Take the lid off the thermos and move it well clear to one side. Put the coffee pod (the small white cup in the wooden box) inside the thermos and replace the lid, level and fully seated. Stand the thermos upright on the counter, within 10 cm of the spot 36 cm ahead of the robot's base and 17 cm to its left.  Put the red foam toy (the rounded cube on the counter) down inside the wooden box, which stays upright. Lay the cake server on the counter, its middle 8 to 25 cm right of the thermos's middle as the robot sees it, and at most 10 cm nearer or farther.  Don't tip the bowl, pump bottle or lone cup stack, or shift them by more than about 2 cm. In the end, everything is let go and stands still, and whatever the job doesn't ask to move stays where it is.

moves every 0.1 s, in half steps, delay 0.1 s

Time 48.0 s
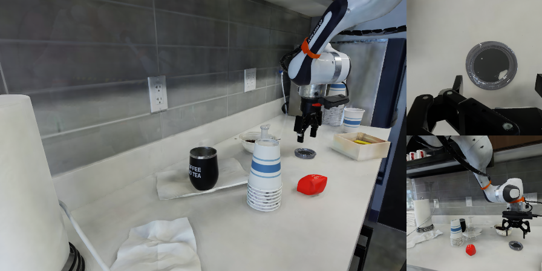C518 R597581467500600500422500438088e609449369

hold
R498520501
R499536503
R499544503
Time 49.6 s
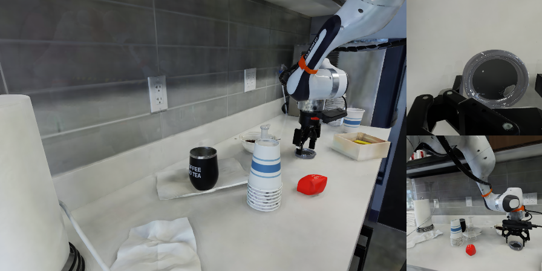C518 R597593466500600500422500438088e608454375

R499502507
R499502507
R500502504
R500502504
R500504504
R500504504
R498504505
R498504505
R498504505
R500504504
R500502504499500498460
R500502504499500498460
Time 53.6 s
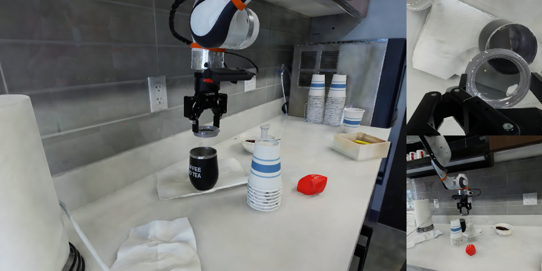C518 R500553417496600498423496436077e587442348

R502512457505506491490
R515516480505506491490
R521512497506504493490
R521508501506504495490
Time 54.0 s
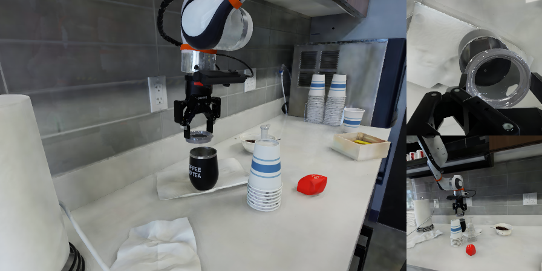C518 R496555409498600497423496436077e586442346

R517504503508504494490
R517504503508504494490
R517502503506504495490
R517502503506504495490
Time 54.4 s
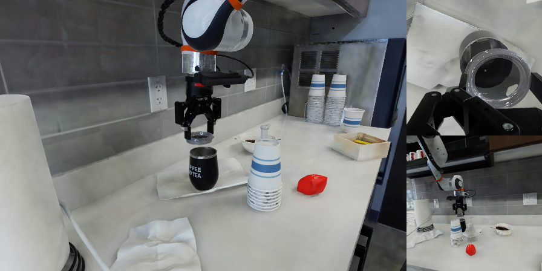C518 R496555409498600497423496436077e586442346

R517502503506504495490
R517502503506504495490
R517502503506504495490
R517502503506504495490
R514502502505504496490
R511498499505504497490
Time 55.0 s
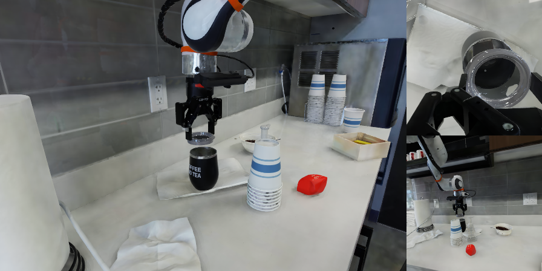C518 R497556410499600498423498437077e586442346

R506496499
R505494497
R505494497
R505492497
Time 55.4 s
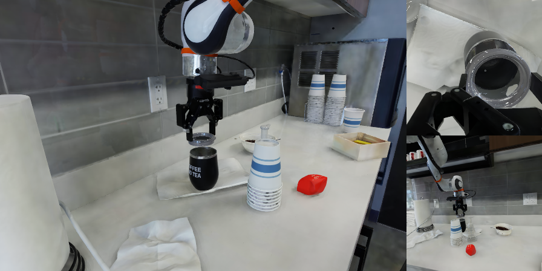C518 R498557410500600499422499438077e586442346

R505492497
R505492497
R505492497
R505492497
R505494497
R504496498
R504498498
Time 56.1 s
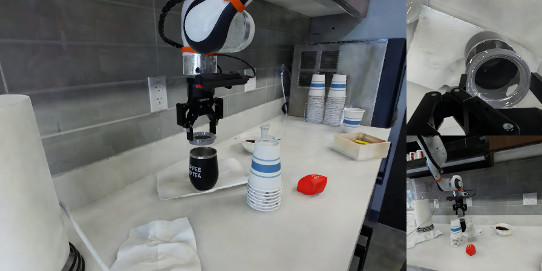C518 R498556410500600500422500438077e586441345

hold
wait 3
R500512500
R500526500
R500532500
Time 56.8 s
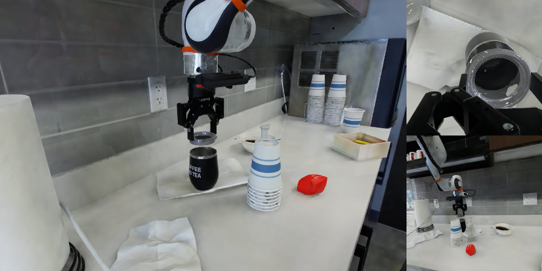C518 R499556410500600500422500438077e587441345

R498536501
R496534502
R493532503
R494528505
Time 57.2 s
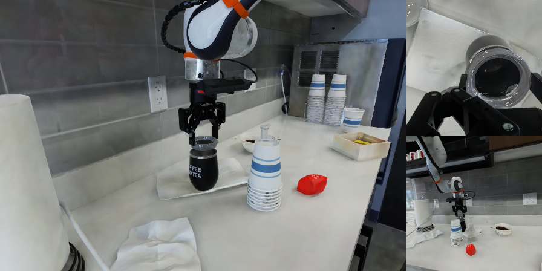C518 R499559409500600501422500438077e586441345

R492526506
R492524506
R492524506
R492524506
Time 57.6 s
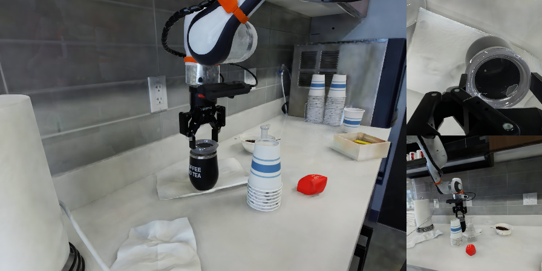C518 R499562409500600501422500438077e586442346

R494524505
R494524505
R494524505
R494524505
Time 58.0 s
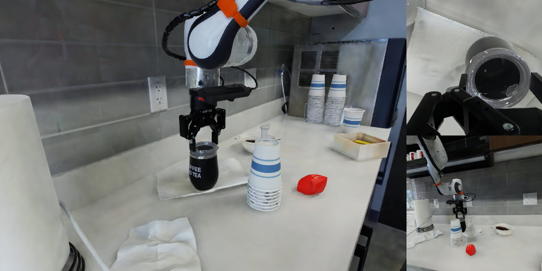C518 R500564409500600501422500438077e585443346

R493522503
R493520503
R493516503
R494514505
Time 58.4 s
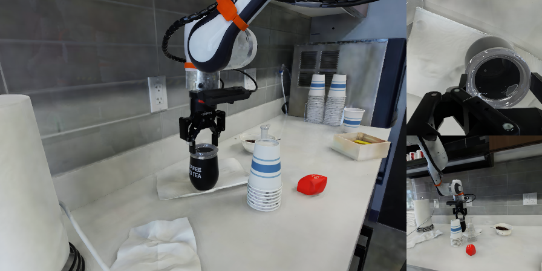C518 R499565409500600501422500438077e585443347

R494512505
R494512505
R494510505
R494508505
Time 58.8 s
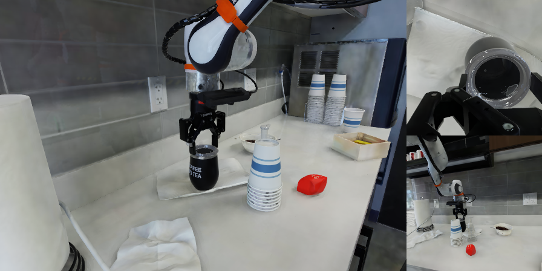C518 R499566409500600501422500438077e584443347

R495504504
R495504504
R497504504
R497504504
R497504504
R497504504
R497504504
R497504504
R498504501
hold
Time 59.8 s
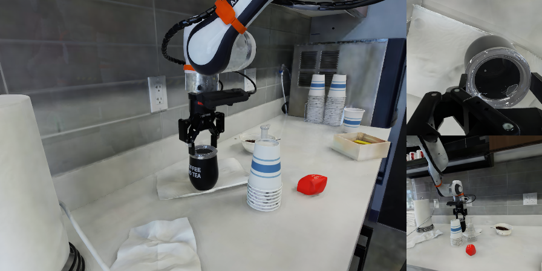C518 R499566410500600501422500438077e584444347

hold
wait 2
R500502500497500499514
R500502500497500499511
R500512500497500499511
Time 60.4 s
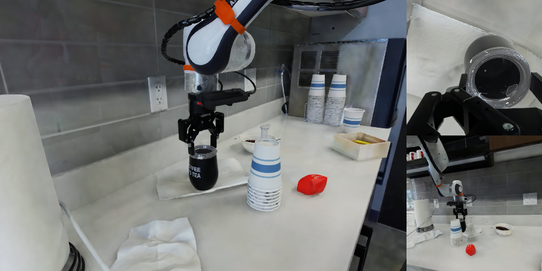C518 R498567410500600501422500438080e583444348

R500518500499500498505
R498516501
R495514503
R493502503
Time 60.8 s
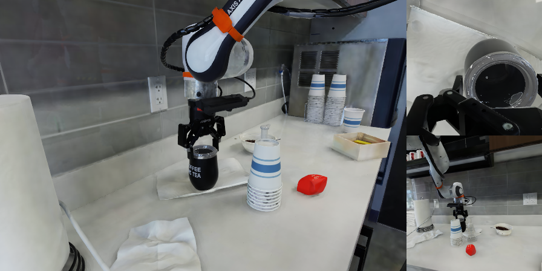C518 R499571409502600499422501438088e582446349

R493494503
R493488503
R495484503
R495484503
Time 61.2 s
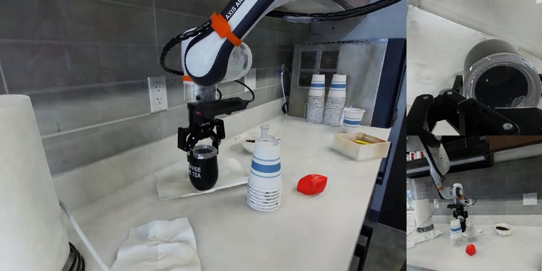C518 R499573410502600499422501438088e581447350

R495486503
R496486502
R496486502
R496486502
R496486502
R496486502
R496486502
R500488500
R502488499
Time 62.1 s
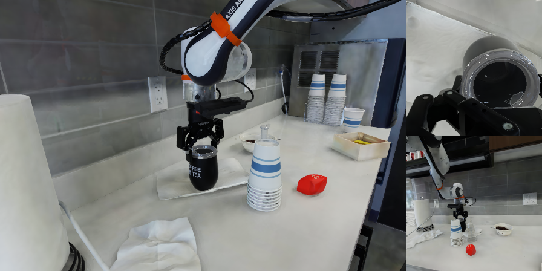C518 R498572410501600500422501438088e581447350

R504490498
R504490498
R505490496
R505490496
R505490496
R505492496
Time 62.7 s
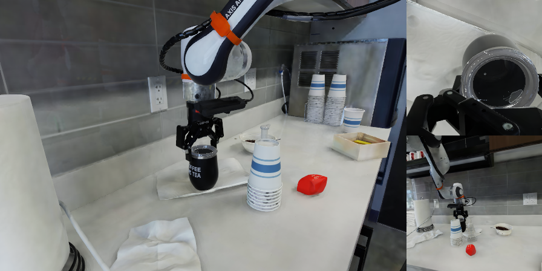C518 R498572410501600500422501438088e581447350

R505494496
R506496495
R506498495
R506498495
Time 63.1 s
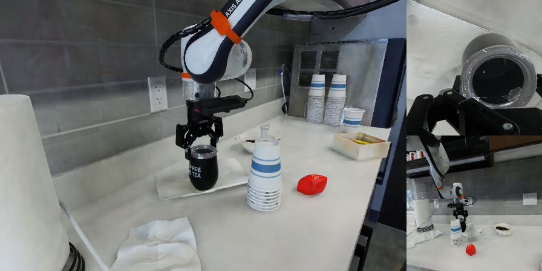C518 R497571410500600500422501438088e581446350

R506500495
R506500495
R506500495
R506500495
R506498495498500501460
R506498495498500501460
R506498495498500501460
R506500495498500501460
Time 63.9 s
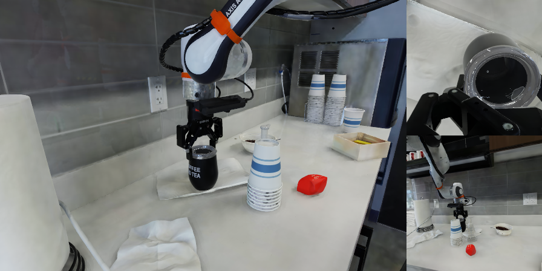C518 R497571410501600500422501438081e581446350

R506500495498500501460
R505500496498500501460
R505484496
R503466496
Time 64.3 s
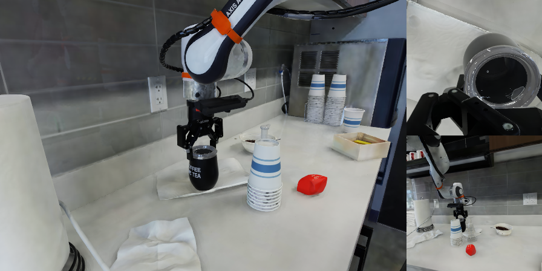C518 R498571410501600500422501438081e581446349

R506450493
R506436489
R514438460
R520444435
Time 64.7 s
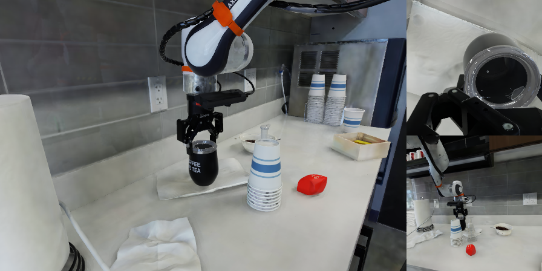C518 R498565410500600501422501438081e584443347

R531456391496502500490
R539464358496504500490
R545468337496506502490
R548468329497506504490
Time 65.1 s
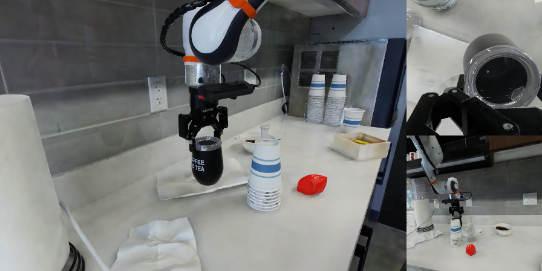C518 R501561398502600501421502438081e589439340

R552470332498508505490
R553470336498508505490
R572486352498508505490
R588502366500508504490
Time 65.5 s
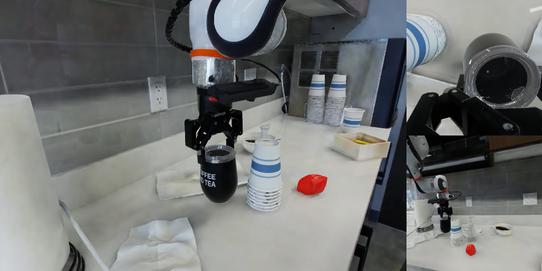C518 R508558374503600500420502440081e599433328

R609524398501508506490
R624540424501508506490
R622534458501506506490
R615522482501506506490
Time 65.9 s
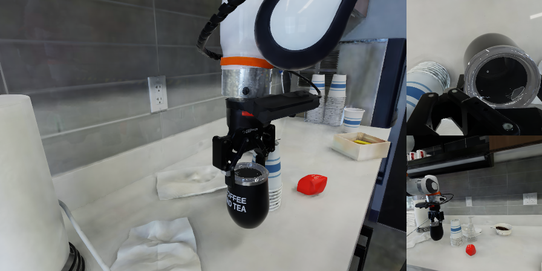C518 R524563358503600500418502443081e610430319

R586510500501504506490
R562504511500502509490
R535508514500500509490
R518514514499498507490
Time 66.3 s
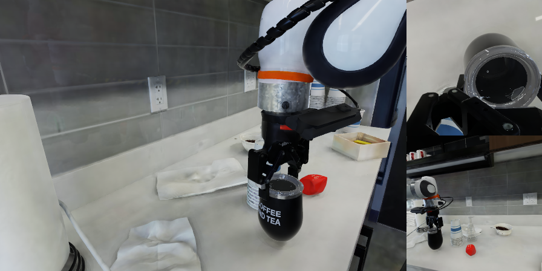C518 R539568357503600500416503446081e618429314

R503516512499498507490
R493516510498498505490
R489510510
R487504510
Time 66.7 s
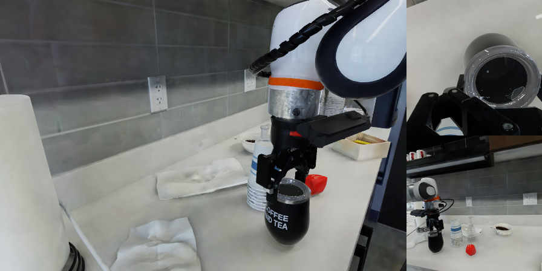C518 R541571357502600501416502446081e618429314

R485500511
R484498512
R484496512
R485496511
R485496511
R485496511
R485496511
R485496511
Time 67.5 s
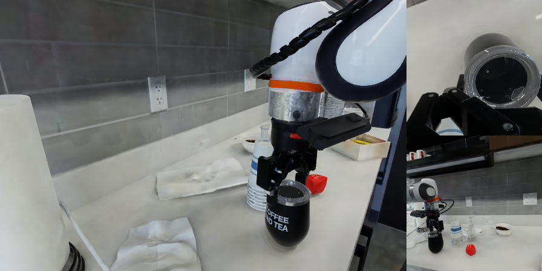C518 R541572357502600501416502446081e618429315

R485498509
R486498507
R488498503
R489498501
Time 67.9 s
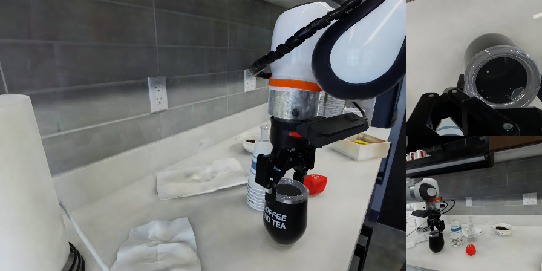C518 R541571358500600500416500445081e617429315

R491498500
R491498500
R491498500
R491498500
R491498500
R491498500
R493500499
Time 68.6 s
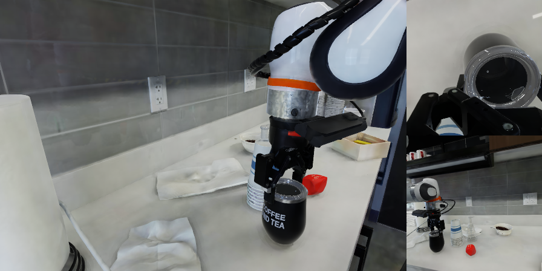C518 R540571358500600500416500445081e617429315

hold
hold
hold
hold
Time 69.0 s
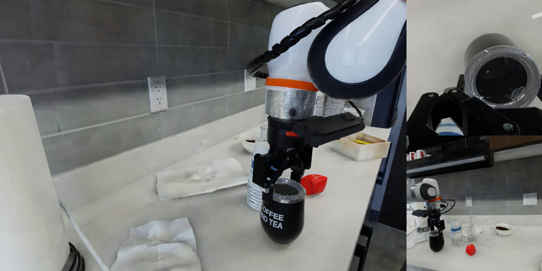C518 R539571358500600500417500445081e616429315

hold
R502498499500500500514
R502498499500500500507
R502498499500500500507
hold
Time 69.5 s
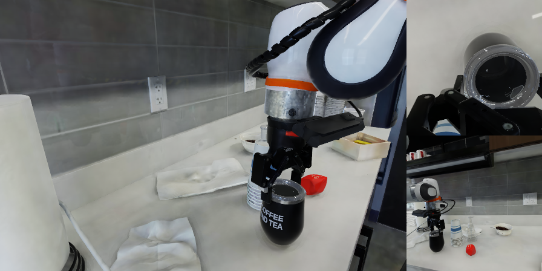C518 R539571358500600500417500445087e616429315

R504482498
R505464497
R505440497
R507422497
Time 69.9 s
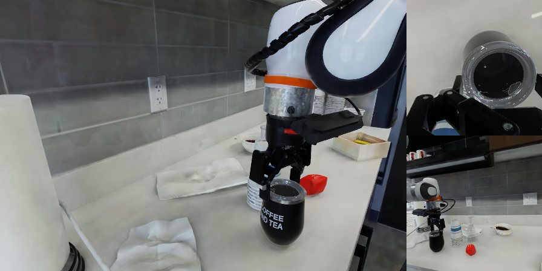C518 R539570359500600500417500445088e618429314

R521418508
R534420517
R567442544
R596462568
